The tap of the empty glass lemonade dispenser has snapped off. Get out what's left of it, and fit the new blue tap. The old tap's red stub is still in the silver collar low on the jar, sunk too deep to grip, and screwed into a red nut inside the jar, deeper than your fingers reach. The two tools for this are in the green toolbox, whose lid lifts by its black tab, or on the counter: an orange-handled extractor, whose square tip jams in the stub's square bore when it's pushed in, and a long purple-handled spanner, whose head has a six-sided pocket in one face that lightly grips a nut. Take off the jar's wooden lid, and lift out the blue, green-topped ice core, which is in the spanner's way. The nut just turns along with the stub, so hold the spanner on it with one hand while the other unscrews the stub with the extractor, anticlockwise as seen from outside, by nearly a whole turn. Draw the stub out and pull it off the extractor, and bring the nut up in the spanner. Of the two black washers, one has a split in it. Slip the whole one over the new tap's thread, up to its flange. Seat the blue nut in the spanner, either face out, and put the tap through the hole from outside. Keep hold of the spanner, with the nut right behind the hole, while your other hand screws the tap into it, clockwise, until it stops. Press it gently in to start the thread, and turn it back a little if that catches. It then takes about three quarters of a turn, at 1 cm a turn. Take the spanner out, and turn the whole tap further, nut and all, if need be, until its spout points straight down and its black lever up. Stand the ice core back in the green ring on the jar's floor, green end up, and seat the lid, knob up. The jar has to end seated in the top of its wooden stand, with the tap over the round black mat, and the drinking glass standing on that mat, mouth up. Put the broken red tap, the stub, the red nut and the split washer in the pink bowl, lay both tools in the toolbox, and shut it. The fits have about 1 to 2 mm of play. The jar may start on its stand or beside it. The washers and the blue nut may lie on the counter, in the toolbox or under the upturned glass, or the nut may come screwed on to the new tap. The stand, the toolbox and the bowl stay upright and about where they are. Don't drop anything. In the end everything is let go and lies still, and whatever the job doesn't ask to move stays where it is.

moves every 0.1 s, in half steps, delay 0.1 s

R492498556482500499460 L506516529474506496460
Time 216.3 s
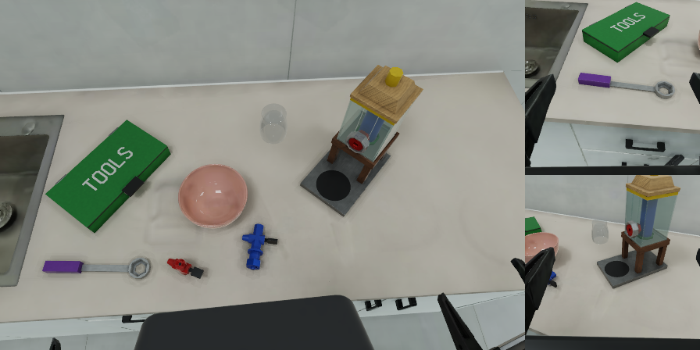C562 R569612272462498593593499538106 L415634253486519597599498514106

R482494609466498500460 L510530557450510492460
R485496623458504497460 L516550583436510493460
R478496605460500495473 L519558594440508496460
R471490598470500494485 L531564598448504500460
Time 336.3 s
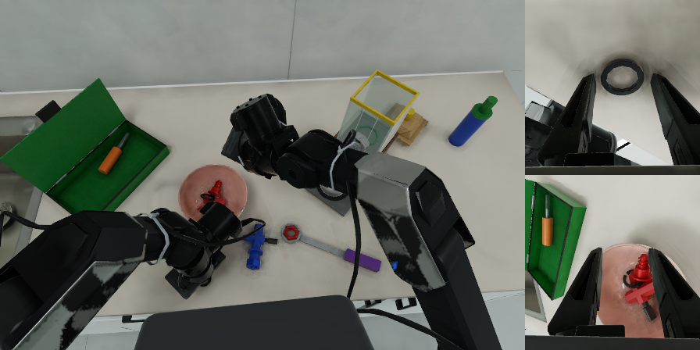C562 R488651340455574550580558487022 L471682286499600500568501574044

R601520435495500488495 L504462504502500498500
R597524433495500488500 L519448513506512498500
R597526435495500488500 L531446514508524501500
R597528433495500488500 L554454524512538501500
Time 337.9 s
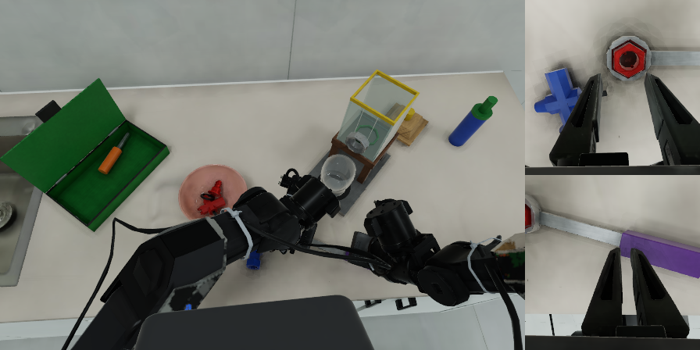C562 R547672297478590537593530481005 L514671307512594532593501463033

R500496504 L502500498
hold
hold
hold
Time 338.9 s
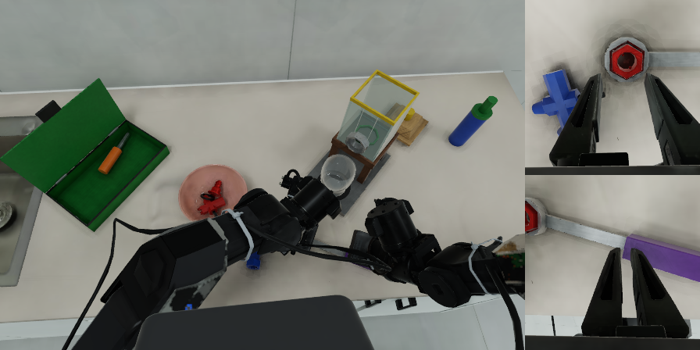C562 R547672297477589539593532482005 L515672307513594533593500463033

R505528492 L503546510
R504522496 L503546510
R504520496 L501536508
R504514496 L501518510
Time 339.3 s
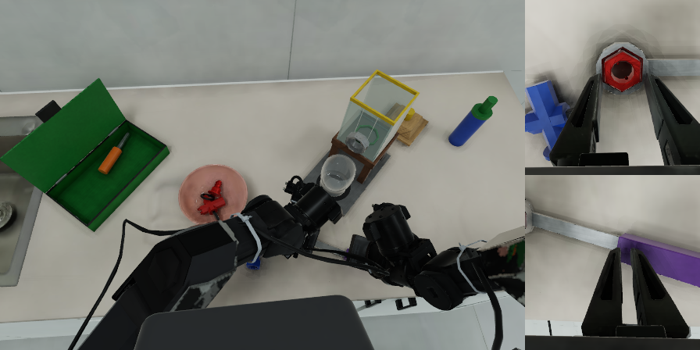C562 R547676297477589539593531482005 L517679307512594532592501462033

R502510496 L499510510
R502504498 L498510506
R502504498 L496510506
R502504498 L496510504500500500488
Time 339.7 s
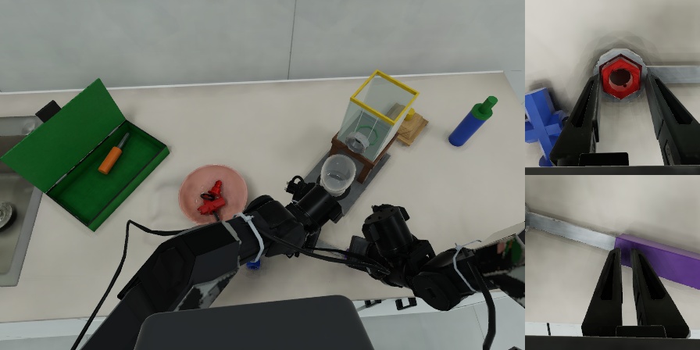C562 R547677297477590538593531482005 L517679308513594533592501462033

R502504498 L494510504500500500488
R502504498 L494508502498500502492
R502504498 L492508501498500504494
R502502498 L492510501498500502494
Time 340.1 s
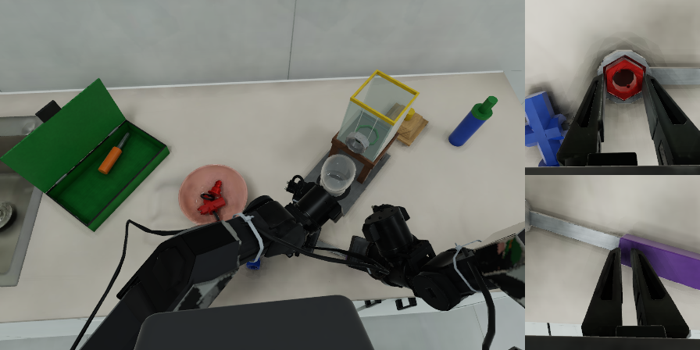C562 R547677297477590538593531482005 L518679309513593533592500462028

L494508502498500502494
L494506502498498502504
L496506500
L496506500
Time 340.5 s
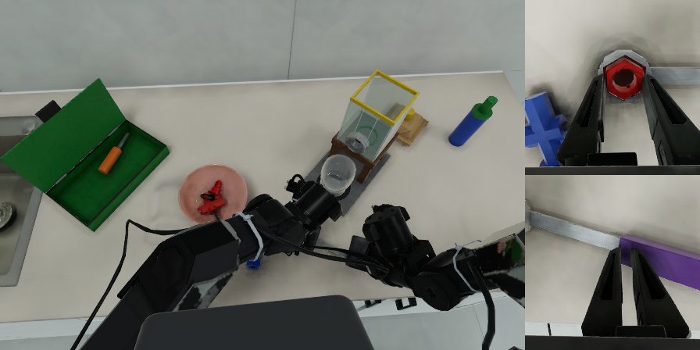C562 R547677297477589538593531482005 L518679309514593533592500462028

L496506500
L496506500
L496506500
L496506500
L496506500
L498494500
L498480498
L498468498
L500456500
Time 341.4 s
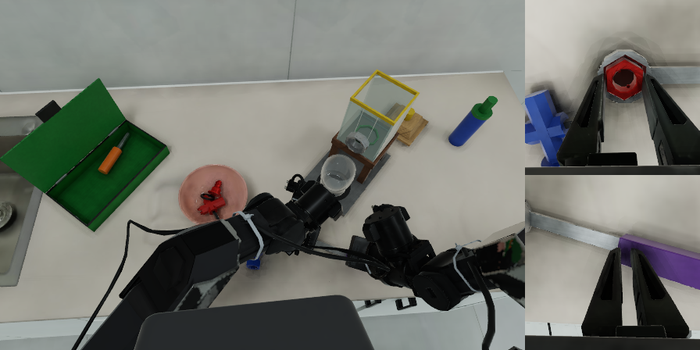C562 R547677297477589538593532482005 L516679308511595531592502462028

L506460504504500496500
L510468505506500494500
L510472503506500494500
L510474503504500494500
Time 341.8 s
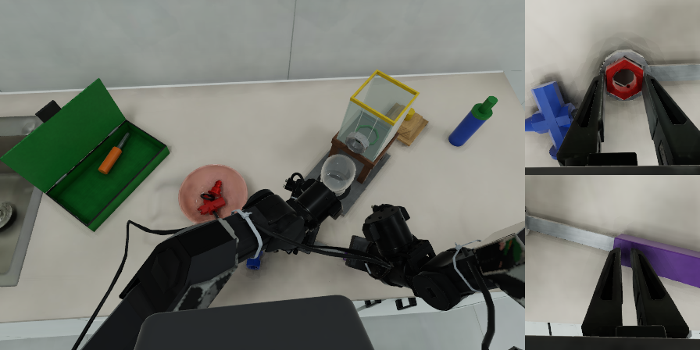C562 R547677297477589538593532482005 L516677308510595531592503462028

L512474503504500494500
L512476503504500494500
L512480501502500494500
L508486501
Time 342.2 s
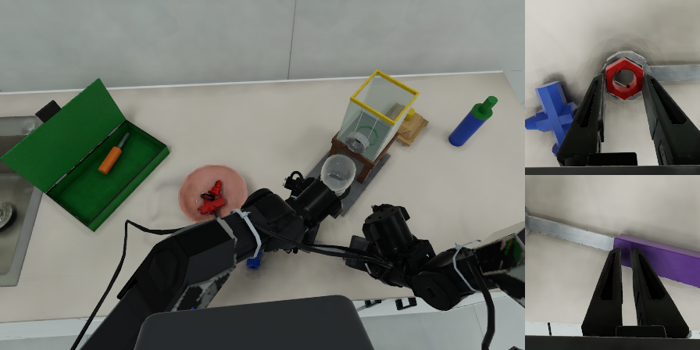C562 R547677297477589538593532482005 L516675309511594532593502463028

L504492500
hold
hold
hold
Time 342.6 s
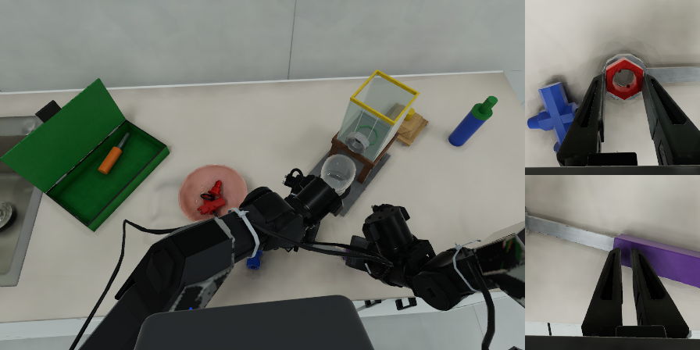C562 R547677297477589538593532482005 L516674309512594533593501463028

hold
L473464514498506496500
L446428528497510492500
L420406548499508488500
L412408558499506486500
L404438555495508486500
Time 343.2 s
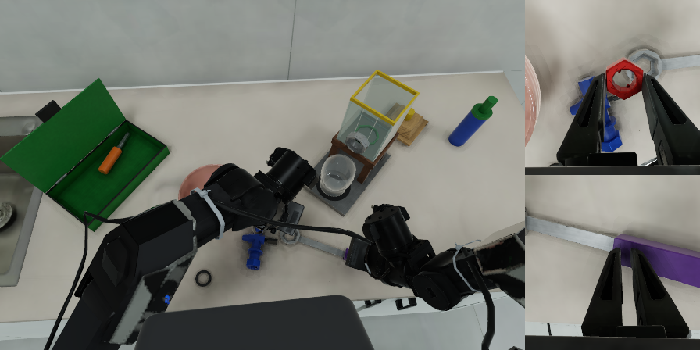C562 R547677297477589538593532482005 L505659315523593529589492454028

L400460557495510486500
L395494559495508488500
L400518555495508488500
L423548543497506492500
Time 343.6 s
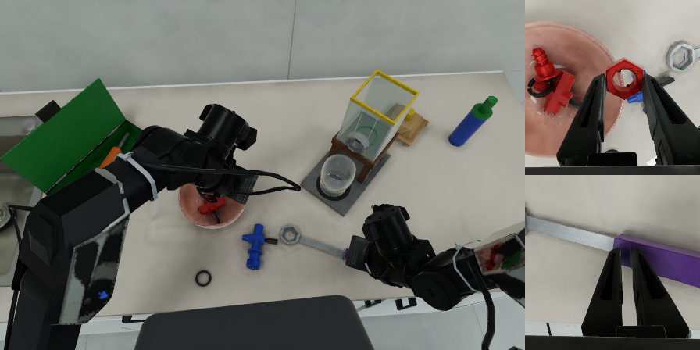C562 R547677297477589538593532482005 L488655326535591523582481446028

L440566532496502494500
L467568514
L484566505
L494550500
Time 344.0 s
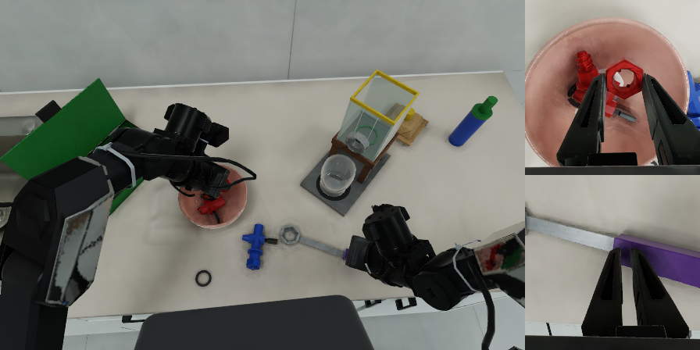C562 R547677297477589538593532482005 L480665330539590522581478446028

L494538500
L494524500
L496516500
L496512500498502500516
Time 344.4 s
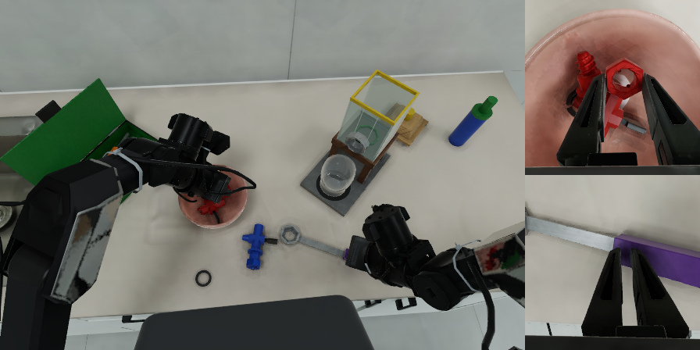C562 R547677297477589538593532482005 L480670330538590521581478446028

L496510502498502500516
L496508502500500502511
L496508500
L498506500
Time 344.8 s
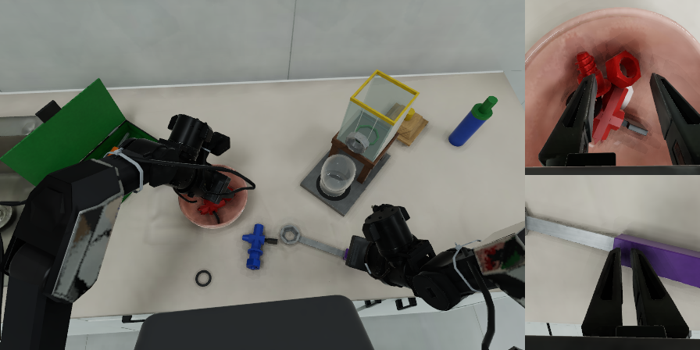C562 R547677297477589538593532482005 L480670330539590521581478445042

L498506500
hold
L498504500
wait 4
R498484500 L494464498
R494468502502502500500 L488430495504502500500
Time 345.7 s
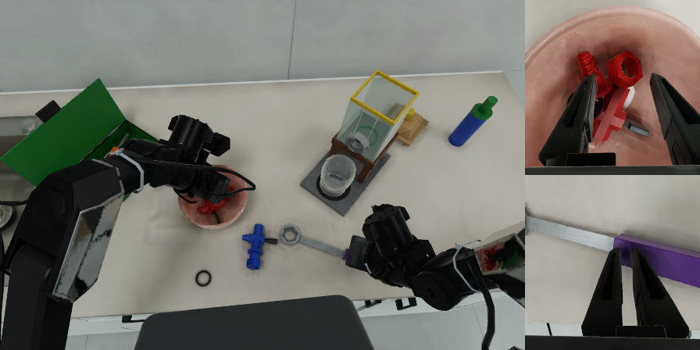C562 R548677296479590537594530481005 L480671329538591519581478445042

R472452502510500499500 L490414495516508501500
R447442506520498499500 L496414496528514504500
R418444498526496496538 L503434486535524509500
R403450489529498492538 L509448481543532511500
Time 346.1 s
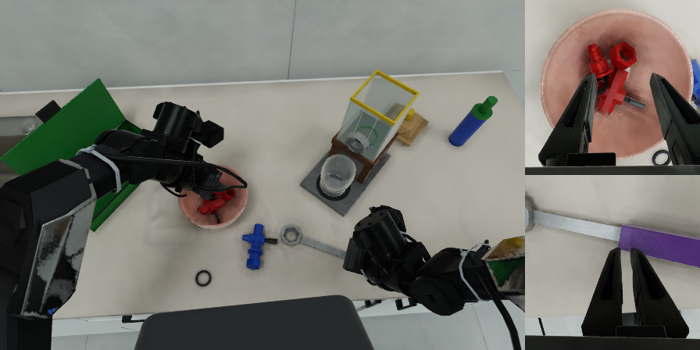C562 R546671294486590542595524480011 L477657329537588529577489437042

R379462479531494490524 L512454475549536514500
R371476475531494486505 L512454475551538514500
R366492468531494484500 L514454475553538512496
R366500466531494484500 L512456477553536512495
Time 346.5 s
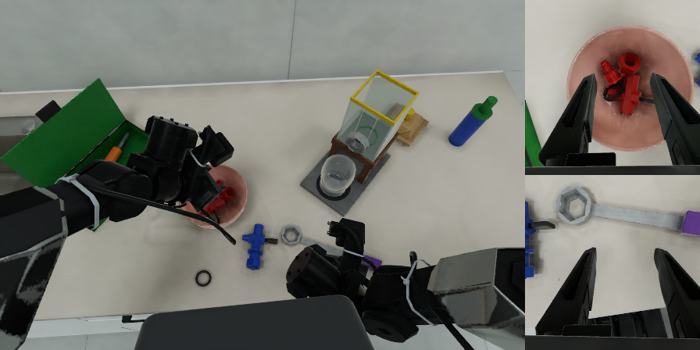C562 R525665291500577563598513483041 L479647326539576552554526420041

R368514466529496482500 L510458475551536514500
R370522467529496482500 L512458477553538514500
R374534467529498484500 L514456477553538512500
R378542465527498484500 L512458475551538512500
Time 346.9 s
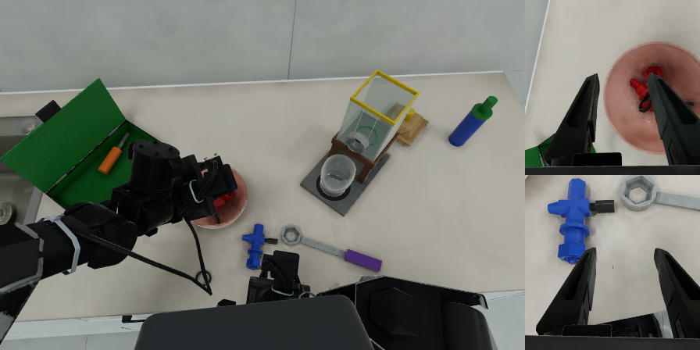C562 R504668286511560579599501485041 L481639323547558566528561426038

R420530476515498491500 L510458477553538512500
R459516487 L508458478553536512500
R482496497499500508500 L506458478551536512500
R486490501499502510500 L507458480553536512500
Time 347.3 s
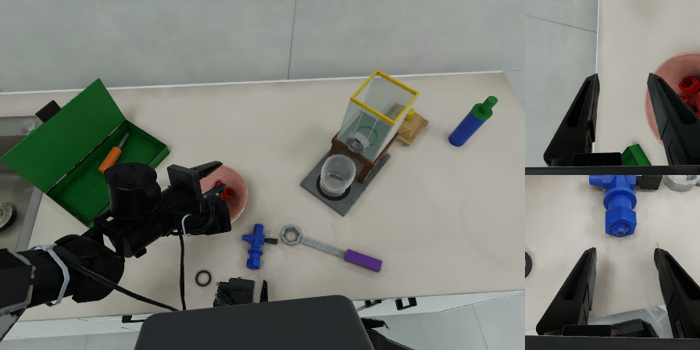C562 R495673282514554583599494487041 L484631319562538569502587450038

R486492499499502510500 L505456482553534512500
R486492499499500510500 L505460480551534514500
R490494499500500506500 L503456482553536514500
R496496500 L503454482553536512500
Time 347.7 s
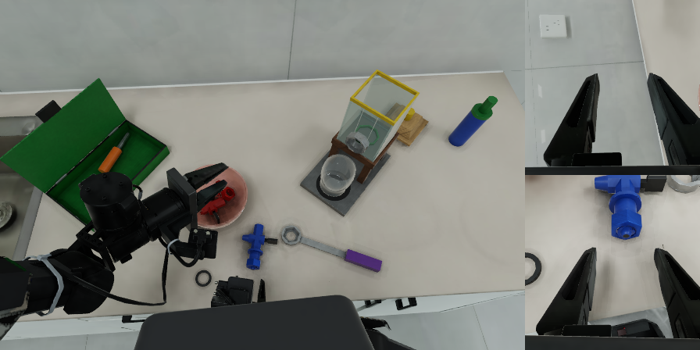C562 R494672283513554583599497486041 L486624316575522562485598484038

L503456484553536512500
L507456486555536512500
L505458488553534514500
L507458486553534514500
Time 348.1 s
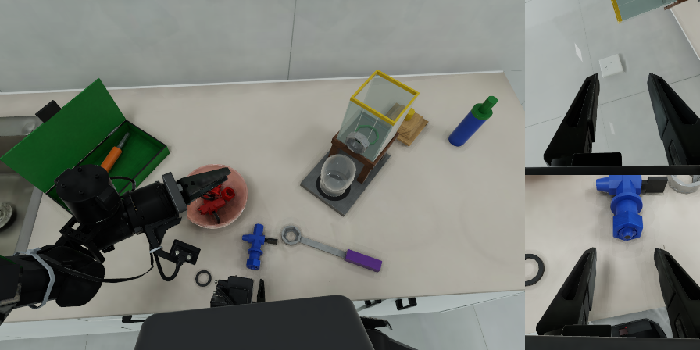C562 R494672283513554583599498486041 L488615311590507543477591533038

L505456484553536514500
L505452484553536512500
L500468494530520506500
L500484500508506501500
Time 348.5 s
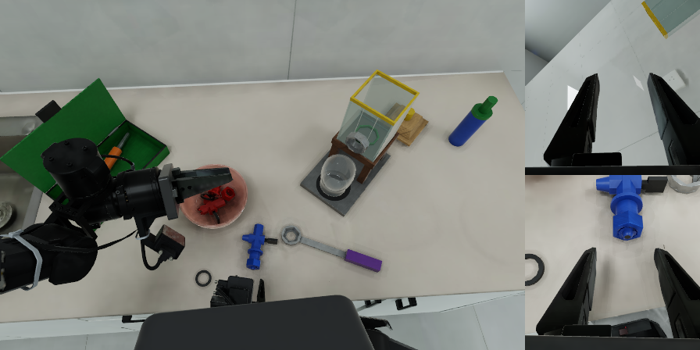C562 R494672283513554583599498486041 L489608308597504524481573566038

L500496500
hold
hold
L498496498
hold
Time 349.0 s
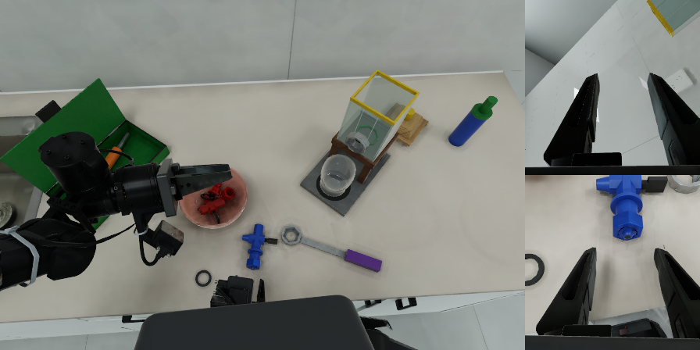C562 R494672283513554583599498486041 L489608308597504523481573566038

hold
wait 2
R504506506
R507510513
R512520525498498500500
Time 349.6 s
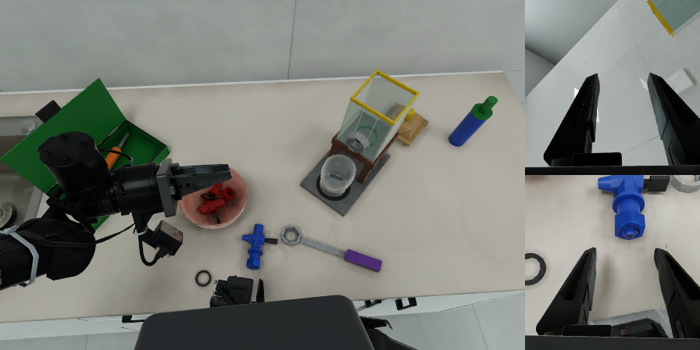C562 R494673283512555583599498487041 L489608308597504523481573566038

R514526535
R514522533
R510516525
R505510516
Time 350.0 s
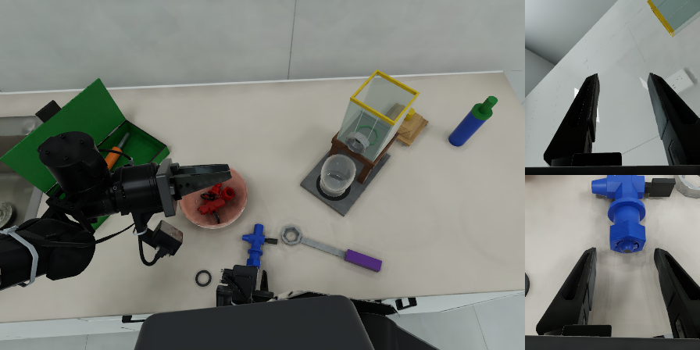C562 R495677289511555583599498488041 L489608308597504523481573566038

R505506512
R504502506
R504502504
R502500504500500502476
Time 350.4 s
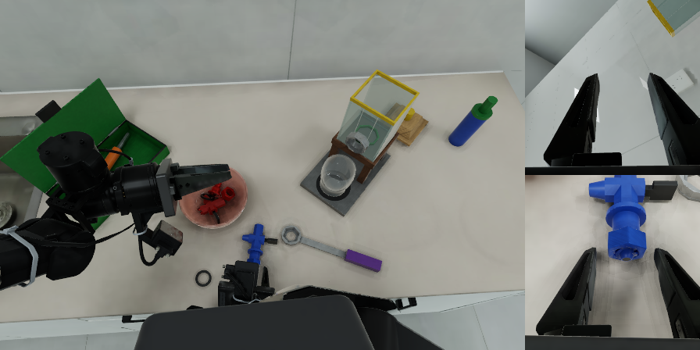C562 R496678290512555583599498487041 L489608308597504523481573566038

R502500502500500500476
R502498502500502500486
R502498502500502500490
R500500502500500500491
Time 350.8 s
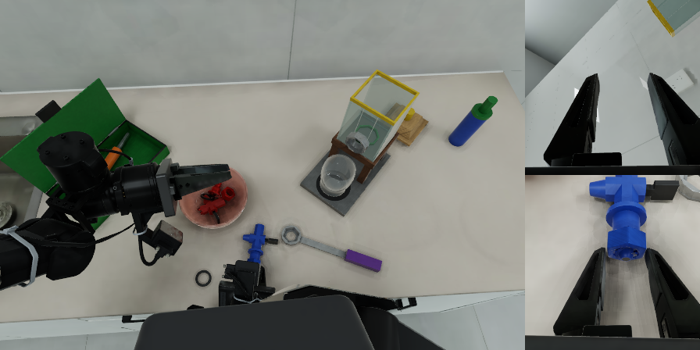C562 R496678290511556582599498488027 L489608308597504523481573566038

R500500502500500500491
hold
hold
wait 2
R502500500500500500514
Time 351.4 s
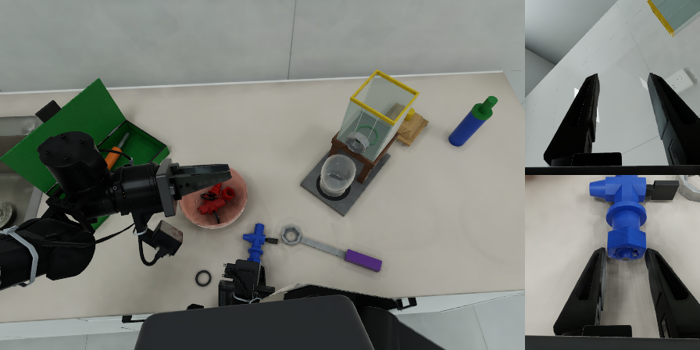C562 R496678290512556582599498487027 L489608308597504523481573566038

R500500500500500500507
hold
hold
hold
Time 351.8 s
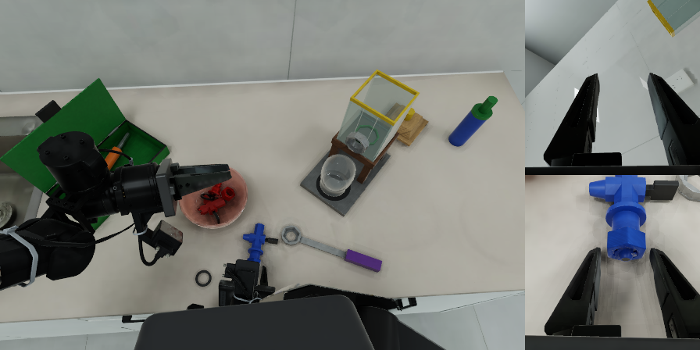C562 R496678290512556582599498487034 L489608308597504523481573566038

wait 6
R502500504
R501498510
R501498510
R502498504
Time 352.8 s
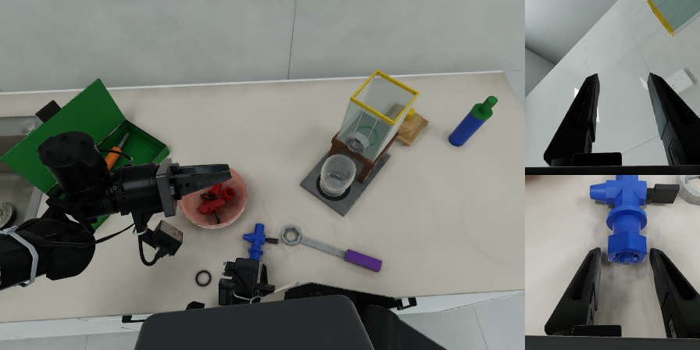C562 R496678292512556582599498487034 L489608308597504523481573566038

R502500500500500500482
R500498500500500500482
R500498500500500500489
R500498500500500500489
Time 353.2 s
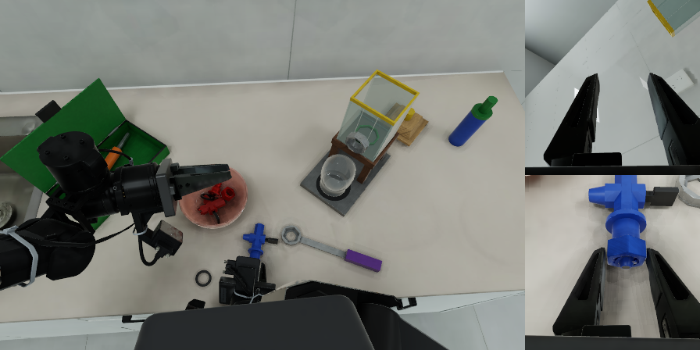C562 R496678292512556582599498487028 L489608308597504523481573566038

R500500500500500500489
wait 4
R498482498 L512502503
R496466498502500502490 L524504504498500500500
R504454494496494502490 L520504503
R515450489490488497490 L512508499
R535444486480476497490 L504508500
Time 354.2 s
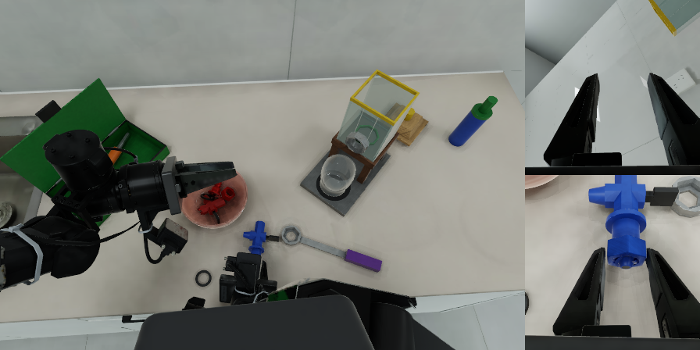C562 R498672291510559580599496490028 L491607309597504523481573566038

R547440485472468496490 L504506498
R557430494472458504490 L504506498
R560426502471450510490 L504504500
R559422510483444517490 L504504500
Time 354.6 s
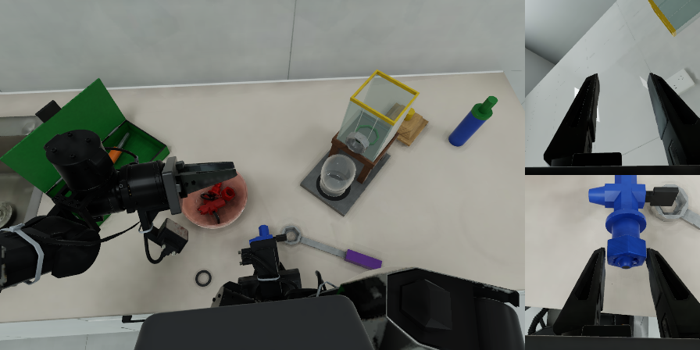C562 R505663288491574567598494520028 L491607309597504523481573566038

R553420516493442520490 L502502500
R547424521509444521490
R542426527520444522490
R536432527531448518490
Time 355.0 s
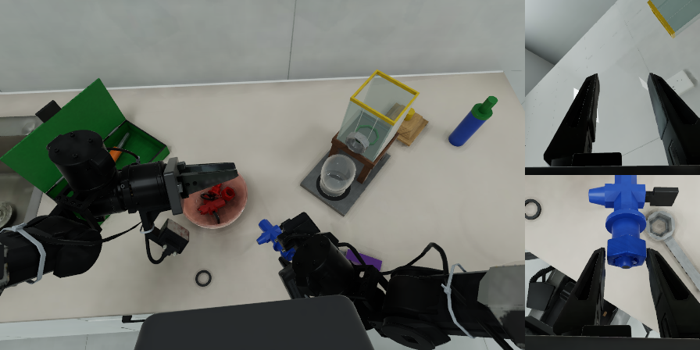C562 R513649290456573552579503562028 L491608309597504523481573565038

R534434529539452515490
R528440528545456511490
R526442530551460510490
R522446530556464506490
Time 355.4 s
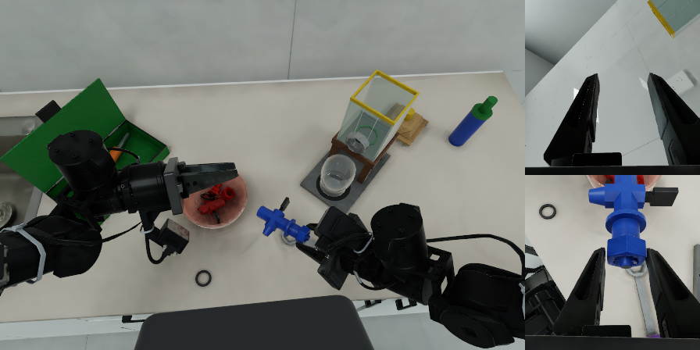C562 R518636295429551547546484587028 L491608309597504523481573565038

R520448532558466504490
R516454531560468502490
R514458533560472498490
R510458535562474496490
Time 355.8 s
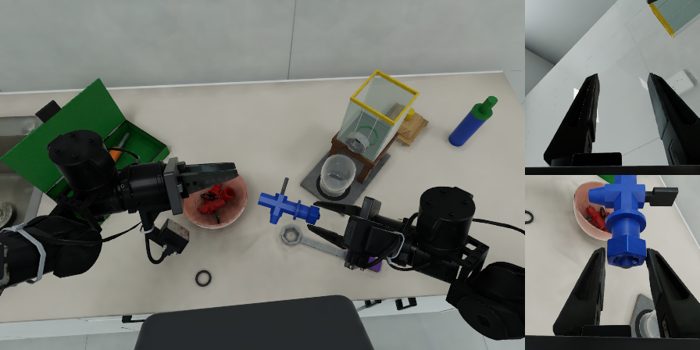C562 R521627300417532545527451583028 L491608309597504523481573565038

R507458537562476498490
R503456538564476499490
R501460538566478497490
R497464542564478497490
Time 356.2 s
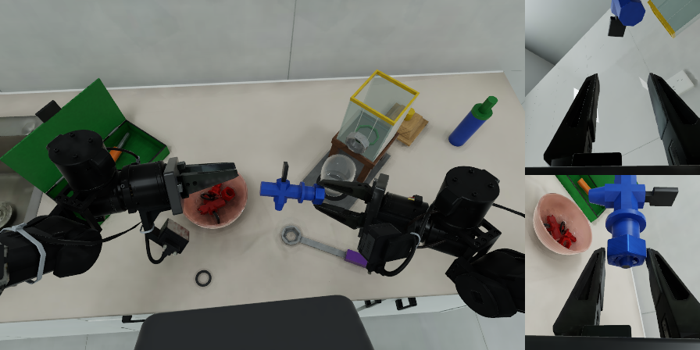C562 R521618305409515539510418556028 L491608309597504523481573565038

R493466544564478497490
R482468551566480499490
R476470554566478501490
R483486537536486501490
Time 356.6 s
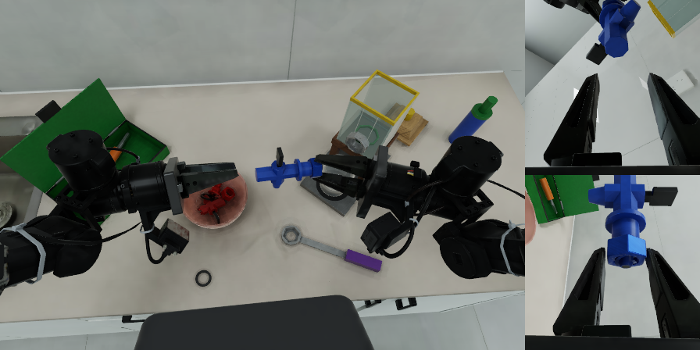C562 R518609314403499524503400506028 L491608309597504523481573565038

R495498520510498501490
R498500504
hold
hold
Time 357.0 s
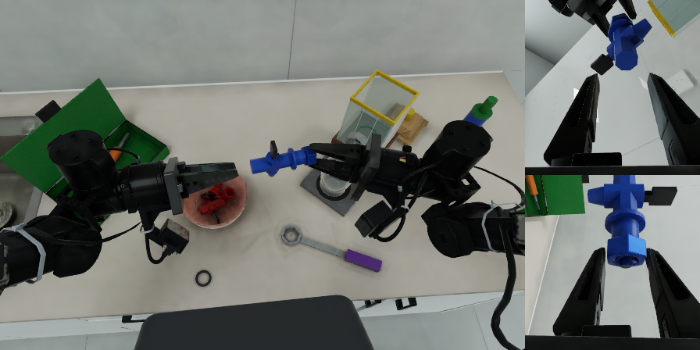C562 R518610316403498523503400502028 L491608309597504523481573565038

hold
L514502503
L527504508502498498500
L541506511
L547508513502500498500
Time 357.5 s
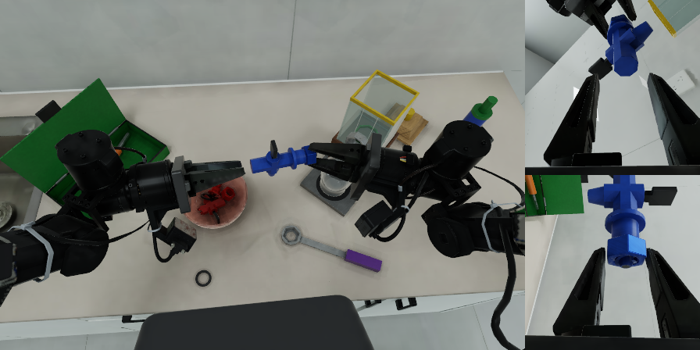C562 R518609316403498523503400502028 L494608310597504524481573565038

L539504509
L530502506
L516500505
L510500503
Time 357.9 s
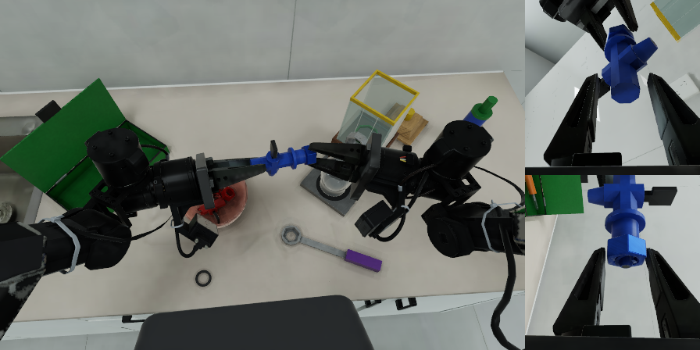C562 R518609316403498523503400502028 L501609312597502524482573566038

L506502502500500500462
L504502500500500500462
L500502500500500500476
L500502500500500500481
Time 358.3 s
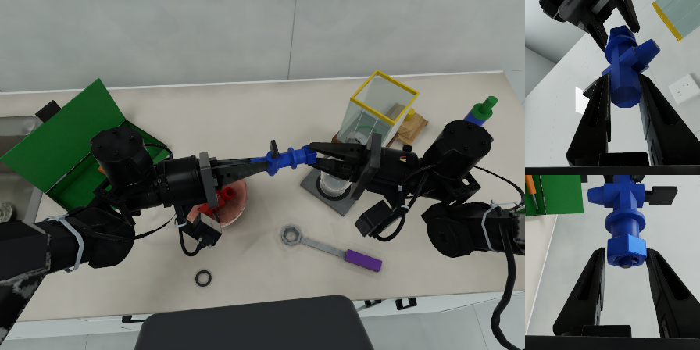C562 R518609316403498523503400502028 L502609312597502524482572566020

L500502500500500500481
L500502500500500500481
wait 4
L498502500455500491490
L496502500409498479490
L494500500398498475490
L494498498398498475490
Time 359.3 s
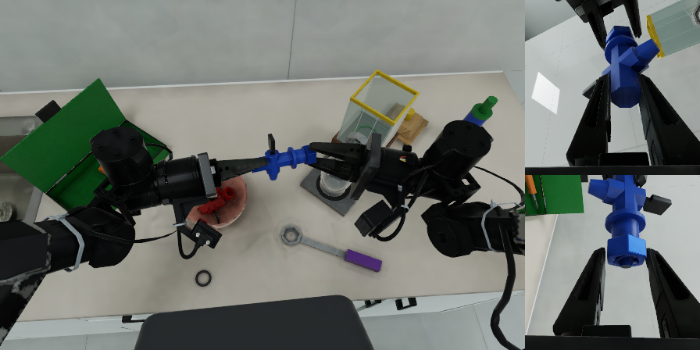C562 R518609316403498523503400502028 L502609312597503524492598520020

L496498498398498475490
L496498498398498475490
L496500498398498475490
L496500498400498475490
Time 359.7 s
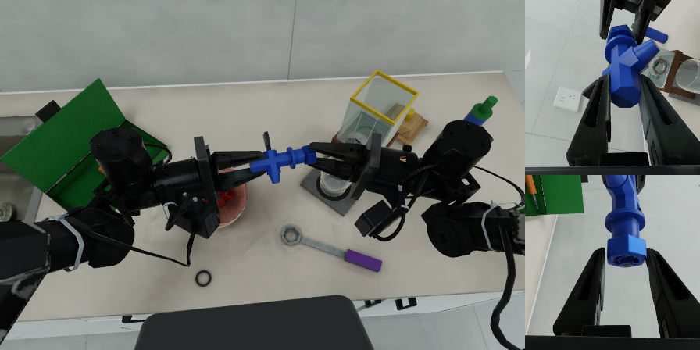C562 R518609316403498523503400502028 L502609312597503524512583445020

L496498498400498475490
L496498498400498475490
L496498498400498475490
L496498498398498475490
